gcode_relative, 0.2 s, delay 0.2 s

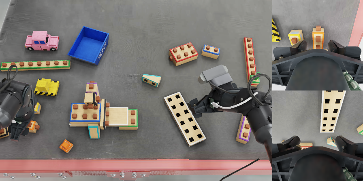R 329 -256 132, 46 18 -87, -37 93 0, 83. L 300 309 63, 5 22 -97, -99 13 -2, 48. Camera -6 -4 840, 46 -5 -88, -4 -100 3

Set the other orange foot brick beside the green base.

T1 G91 G1 X0.0 Y0.0 Z0.0 A0.0 B0.0 C0.0 S85.0
T2 G91 G1 X-0.3 Y-0.2 Z0.5 A0.0 B0.0 C0.0 S47.9
